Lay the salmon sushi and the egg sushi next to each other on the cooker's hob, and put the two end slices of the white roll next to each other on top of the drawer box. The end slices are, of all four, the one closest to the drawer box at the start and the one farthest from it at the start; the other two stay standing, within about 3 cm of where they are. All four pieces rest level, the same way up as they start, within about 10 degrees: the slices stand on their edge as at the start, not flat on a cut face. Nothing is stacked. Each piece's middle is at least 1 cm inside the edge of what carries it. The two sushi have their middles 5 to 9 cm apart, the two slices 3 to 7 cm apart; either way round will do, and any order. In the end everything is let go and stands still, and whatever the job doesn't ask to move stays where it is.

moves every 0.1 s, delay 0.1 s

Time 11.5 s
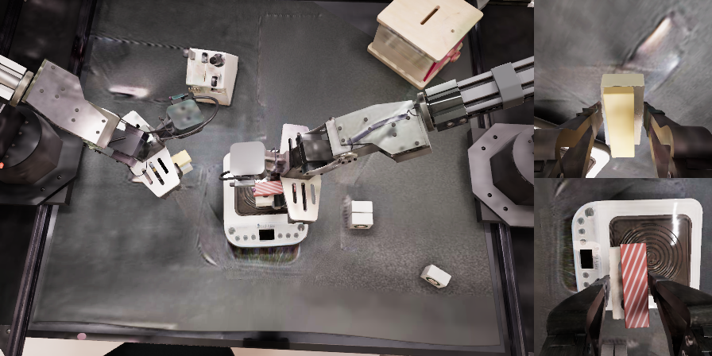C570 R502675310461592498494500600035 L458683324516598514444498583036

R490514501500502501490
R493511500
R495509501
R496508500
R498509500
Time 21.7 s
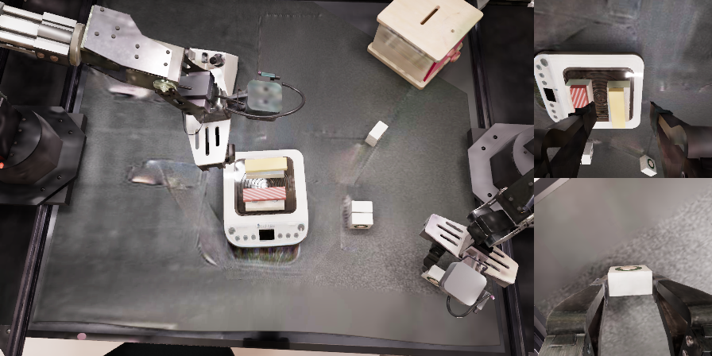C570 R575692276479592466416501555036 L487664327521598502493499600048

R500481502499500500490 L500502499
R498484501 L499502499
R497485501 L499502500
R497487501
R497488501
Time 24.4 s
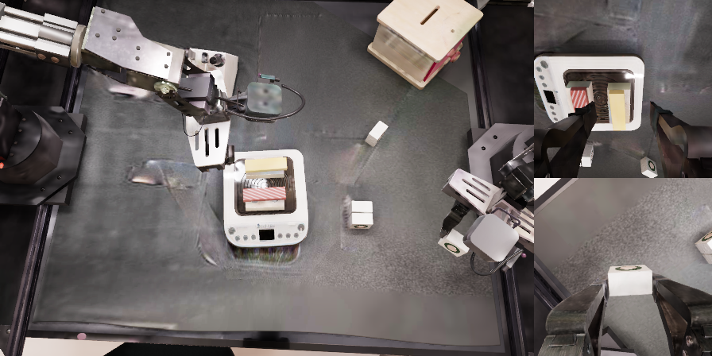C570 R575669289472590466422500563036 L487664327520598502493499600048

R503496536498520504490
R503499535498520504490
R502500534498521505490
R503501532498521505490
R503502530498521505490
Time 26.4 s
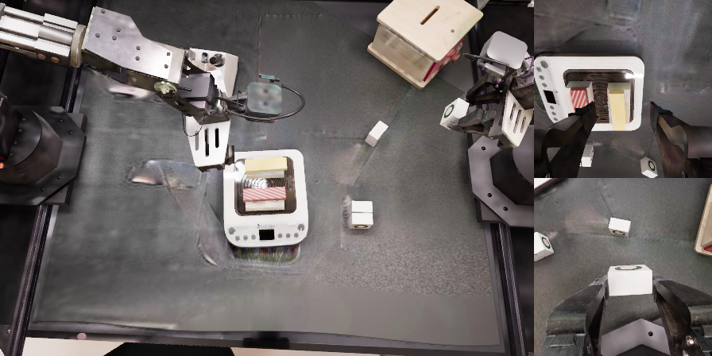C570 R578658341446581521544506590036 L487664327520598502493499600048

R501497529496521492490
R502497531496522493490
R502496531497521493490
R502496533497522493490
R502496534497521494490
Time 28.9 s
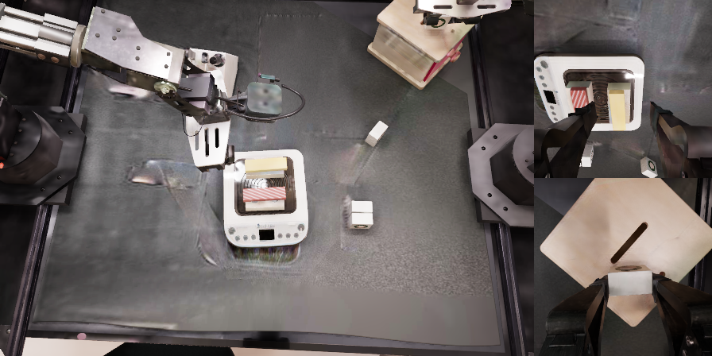C570 R580663390498591541600501503036 L487664327520598502493499600048

R506506500
R506504500
R506504499
R506503499
R507504499
R505502500
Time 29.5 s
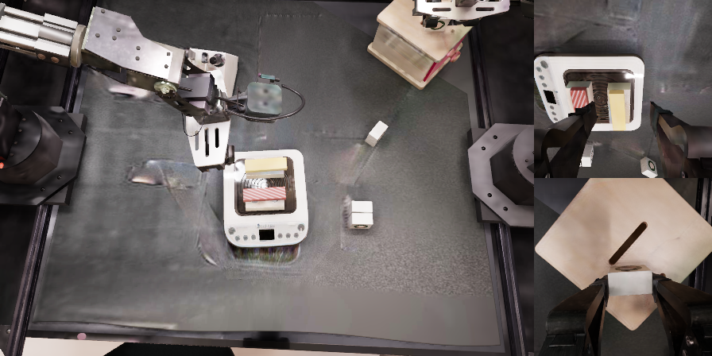C570 R581665390499591540600500503036 L487664327520598502493499600048

R503501500
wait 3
R500501500
R501503499
R500502500500500500528
R500501500500500500528
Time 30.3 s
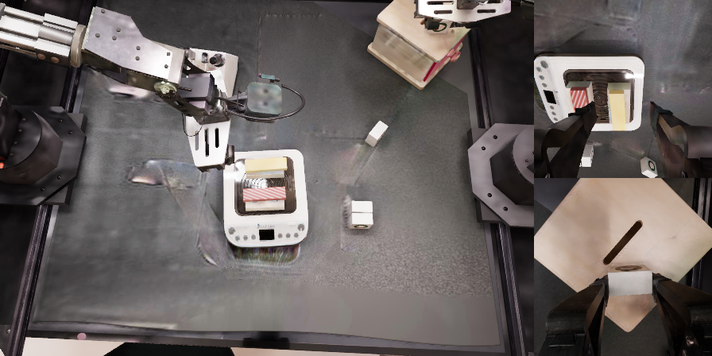C570 R582666390500592540600499503040 L487664327520598502493499600048

R499500501501500500520
hold
hold
hold
hold
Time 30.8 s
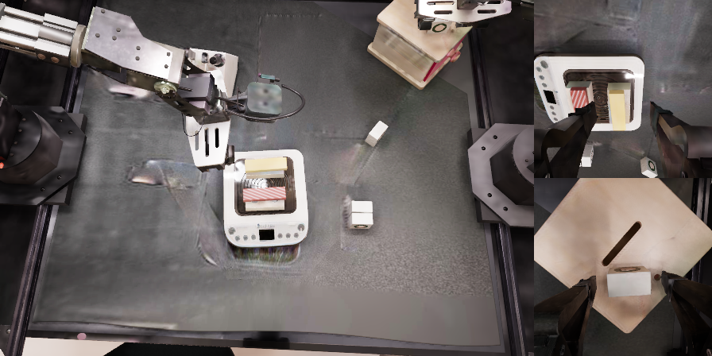C570 R582666390500591541600499503063 L487664327520598502493499600048

R499487497
R499474494
R494461486500496501500
R489454478499492501500
R483473471498485501500
R479493467497481500500
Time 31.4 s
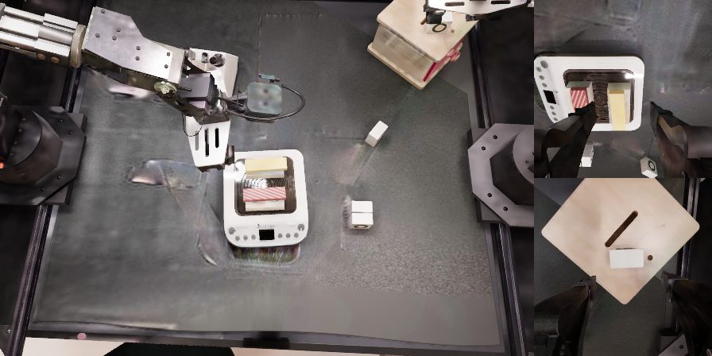C570 R582655385499592539600498507063 L487664327520598502493499600048

R484501478498486500500
R485510476497485499500
R485515472496483499500
R487512477497486499500
R485512475497485499500
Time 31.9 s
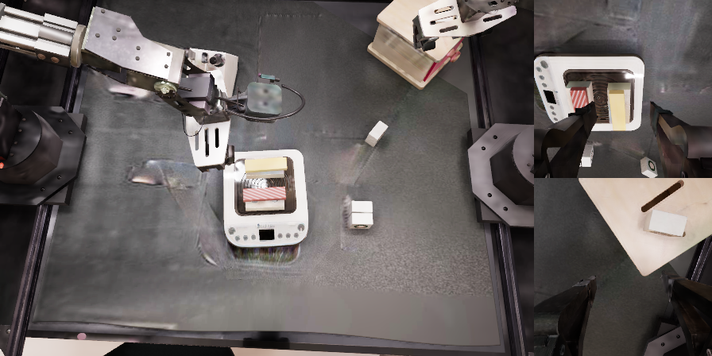C570 R574657374491594533595499530063 L487664327520598502493499600048

R484515472496483499500
R487513477497486499500
R487515476497486498500
R485518472496483497500
R487514477497486498500
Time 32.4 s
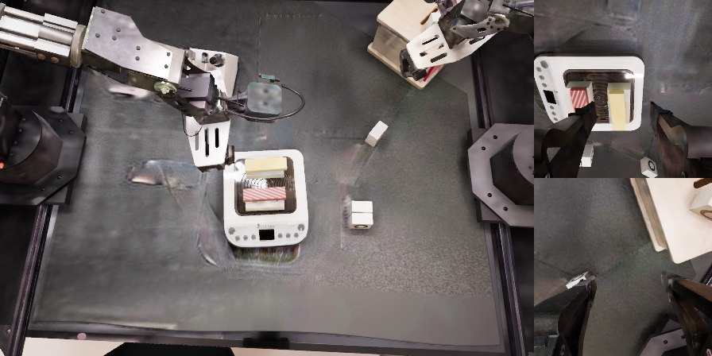C570 R568663363485595526586499552063 L487664327520598502493499600048

R487515475497485497500
R486518471496483496500
R488515475496486497500
R488516478497488498500
R489518481498490498500
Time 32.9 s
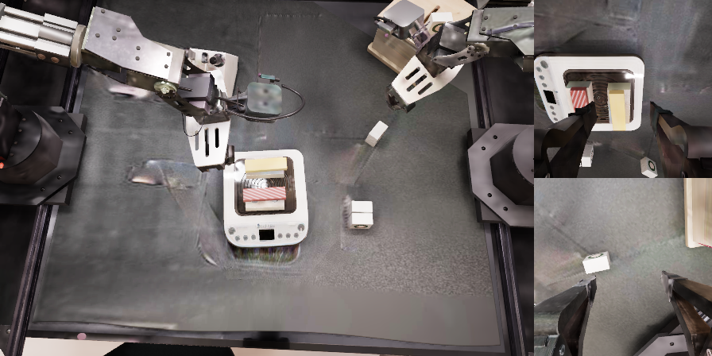C570 R562669354484597519574499567063 L487664327520598502493499600048

R490518481498490498500
R491515482498491498500
R493511487498493499500
R495511490499495499500
R496510492499497499500
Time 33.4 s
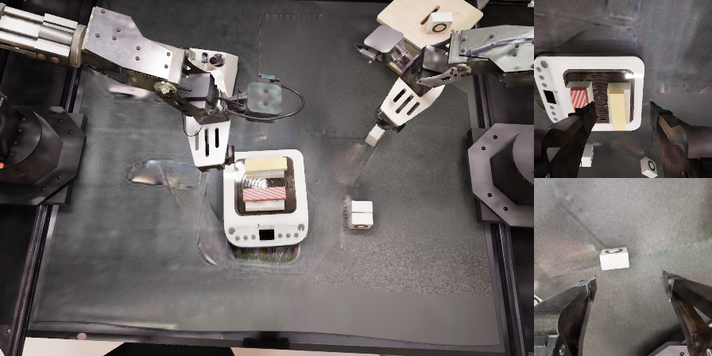C570 R558675349484598515567500574063 L487664327520598502493499600048

R497509492
R497509493
R497509493499498499500
R497509494
R498507495
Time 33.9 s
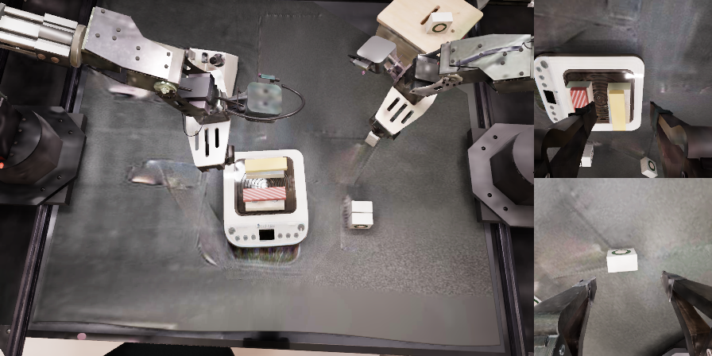C570 R556679347485598514565499576063 L487664327520598502493499600048

R499504495
R500502496
R501502497
R501502497
R500501497
R500501498
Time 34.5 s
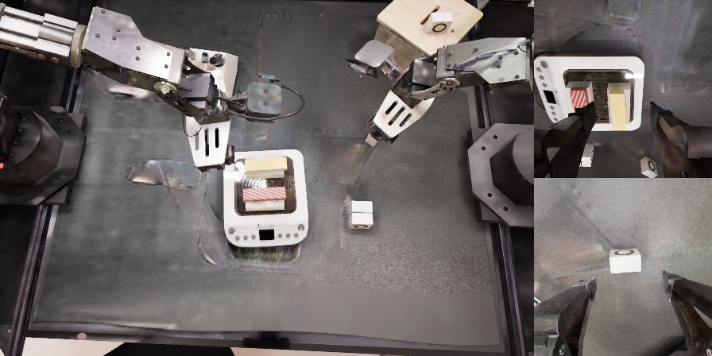C570 R556680346485598514565500576063 L487664327520598502493499600048

hold
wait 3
R499505500
R499510501
R500520501
R500527503
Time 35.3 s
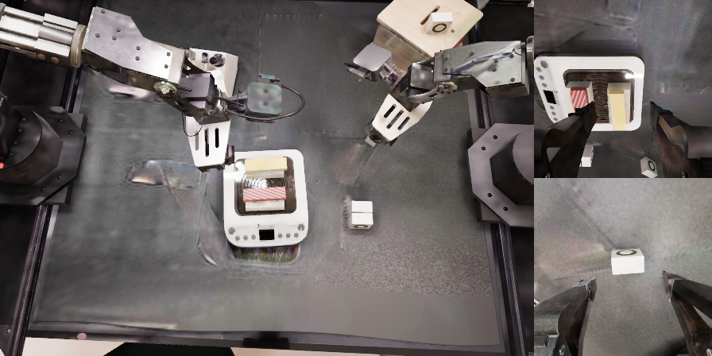C570 R556682346485598513564500576063 L487664327520598502493499600048

R498527503
R499524503
R500516504
R500510504
R501505504
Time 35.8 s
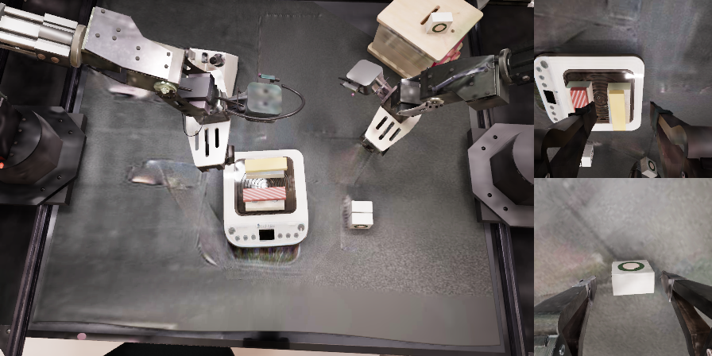C570 R555693346485598513564500577063 L487664327520598502493499600048

R501502503
R501500503
R501500503
R501500504
R501500504
R502500503500500500460
R501500502500500500460
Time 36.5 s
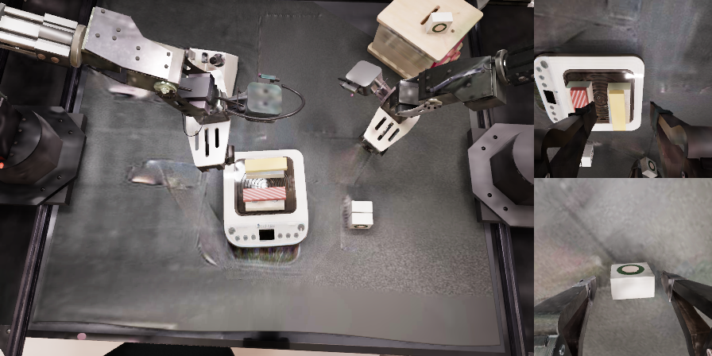C570 R555693346485598513564500577049 L487664327520598502493499600048

R501500500500500500473
R500500500500500500487
R500500500500500500487
R500500500500499500487
R500494499
R501488499
R501476499
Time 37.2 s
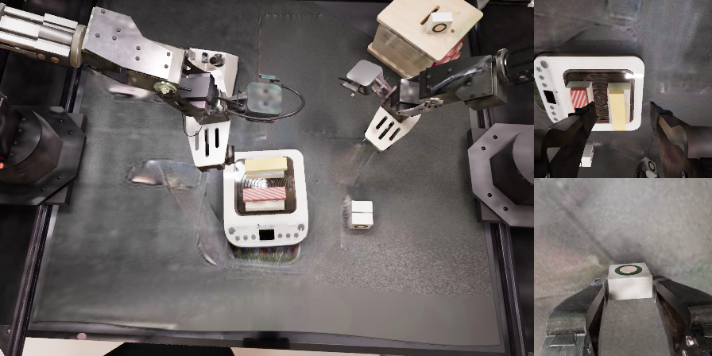C570 R556693346485598513564499577036 L487665327520598502493499600048

R500467498
R497468499
R496474499
R494483499
R493490499
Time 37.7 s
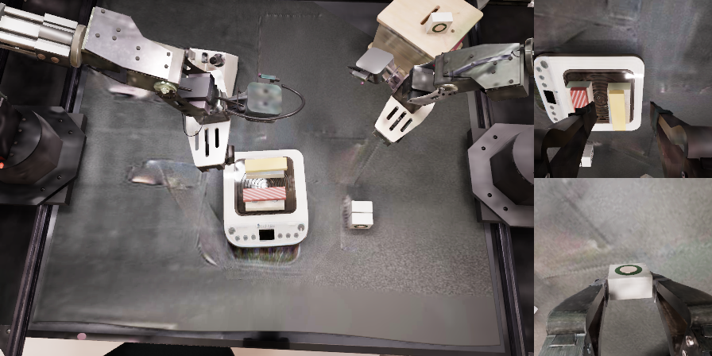C570 R558683346487598513565499576036 L487665327520598502493499600048

R493493499
R493494499
R492494499
R493494499
R495496499
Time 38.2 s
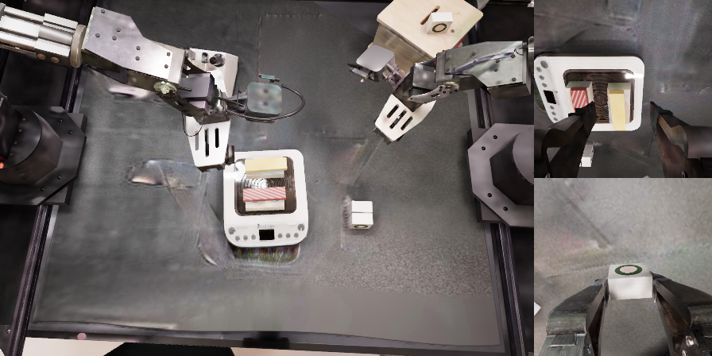C570 R558682346486598513565499576036 L487665327520598502493499600048

R496497499
R498499499
hold
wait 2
R501487505
R501474510
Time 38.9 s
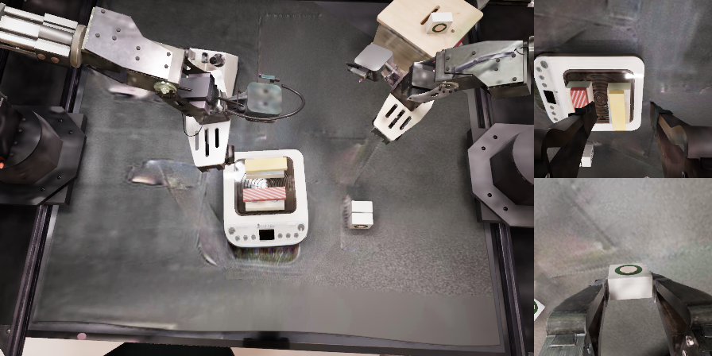C570 R557681346485598513564500577036 L487665327520598502493499600048

R504464524501506501490
R506459537501512501490
R506465542501514501490
R505473542500515501490
R503481538500514501490
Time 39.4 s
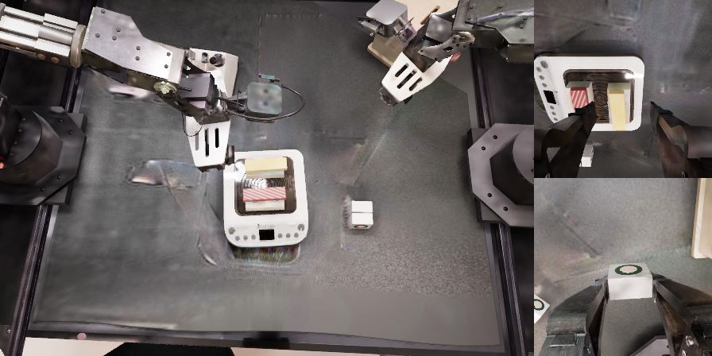C570 R558666357485598516571500571036 L487665327520598502493499600048

R503483538500513501490
R502484539500513501490
R502483541501513501490
R502489529500510500490
R505490529500509500490
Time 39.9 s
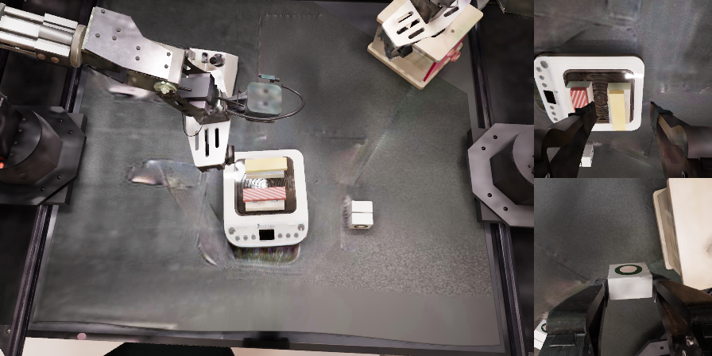C570 R558657372485597520582501557036 L487665327520598502493499600048

R507489533500510500490
R509487540500512500490
R508491530500510499490
R514496528499510499490
R520499530498511498490
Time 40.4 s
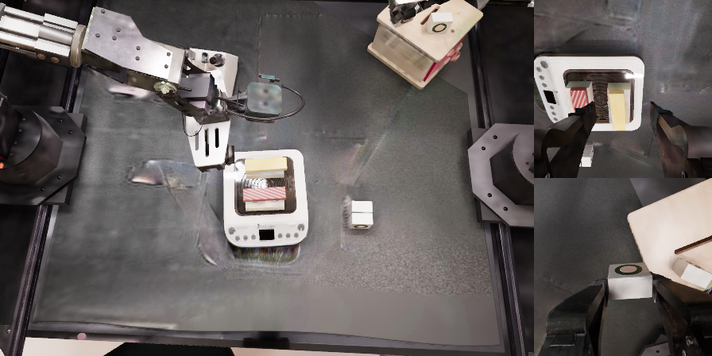C570 R561652385487597522589501546036 L487665327520598502493499600048

R525499535498514498490
R524509530498512498490
R519518523498509498490
R516522517498507498490
R514519512498506498490
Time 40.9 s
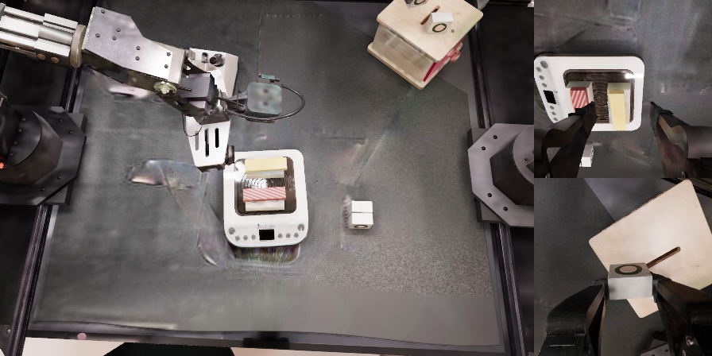C570 R569654396492597521595500532036 L487665327520598502493499600048

R510519507498504499490
R508519504498503499490
R506519502
R506517501
R506515500
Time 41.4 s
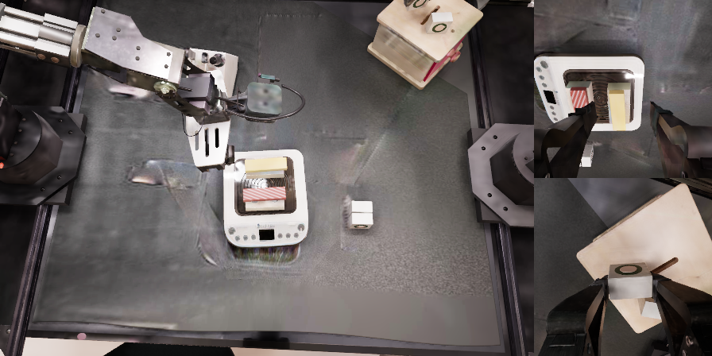C570 R571660399493598521596500529036 L487665327520598502493499600048

R506514500
R507514500
R507515501
R506512500
R506509499
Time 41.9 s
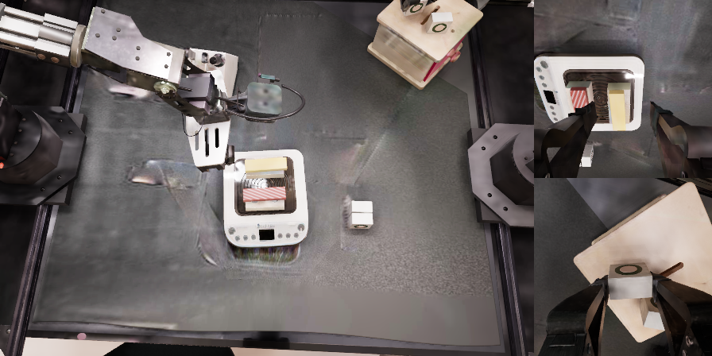C570 R570664399493598521596500530036 L487665327520598502493499600048

R507507499
R507507499
R506506499
R506506499
R505505499
R504503500
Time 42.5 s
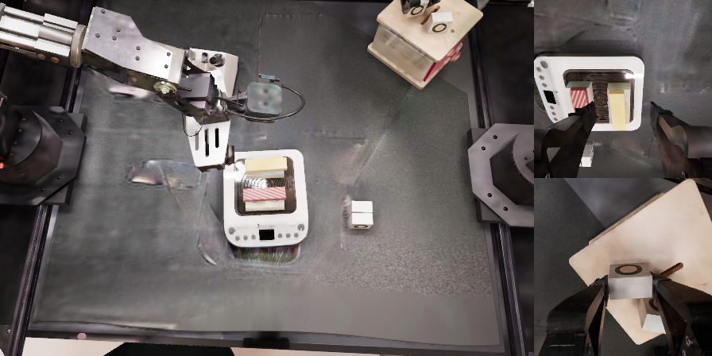C570 R571665399494598520596500529036 L487665327520598502493499600048

R502501501
hold
hold
hold
R500500500500500500528
R500500499500500500528
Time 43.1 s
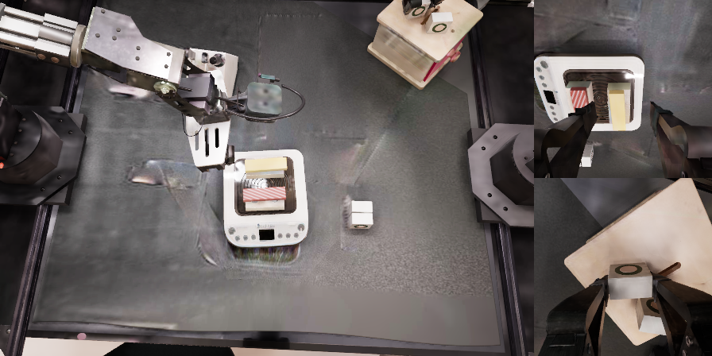C570 R572665399495598520596500528039 L487665327520598502493499600048

R500500500500500500520
hold
hold
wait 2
R500489499
R500479498
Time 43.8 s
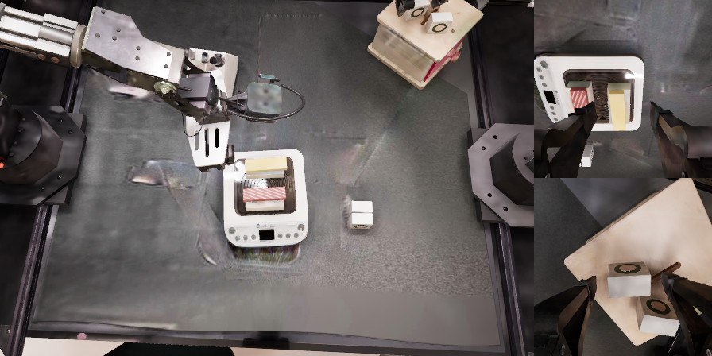C570 R573666398495598519596499528062 L487665327520598502493499600048

R501460495
R502445494503499502500
R506451489504499503500
R509463484505499504500
R508474484504498504500
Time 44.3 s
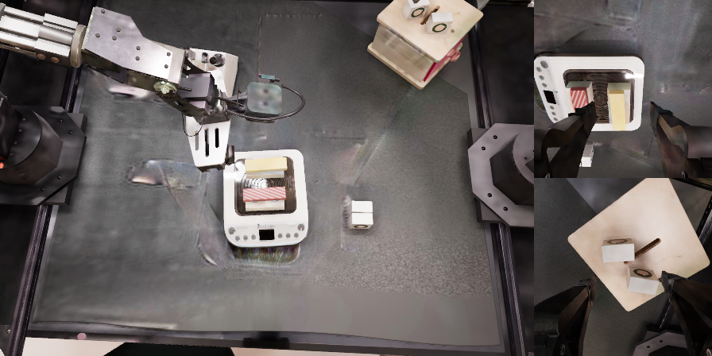C570 R576651395495598520596499526062 L487665327520598502493499600048

R507484485503498503500
R506492487502498502500
R505494489
R503496491
R502497492
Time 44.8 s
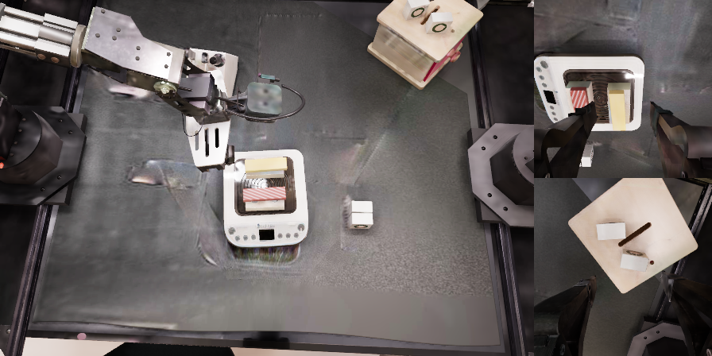C570 R580645390492597524596502526062 L487665327520598502493499600048

R502496492501498500500
R502496492
R501497492
R500498494
R499498496
